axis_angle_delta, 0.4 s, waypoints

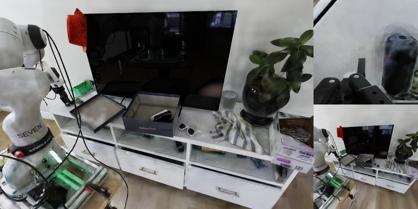R 428 514 29, 14 -13 -98, 58 81 -3, 62. Camera -148 -642 714, 70 43 -57, 49 -87 -6

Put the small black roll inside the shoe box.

position: 0.5 0.4 -1.1; rotation: 0.96 -0.06 0.26 1.8; gripper: 5.9
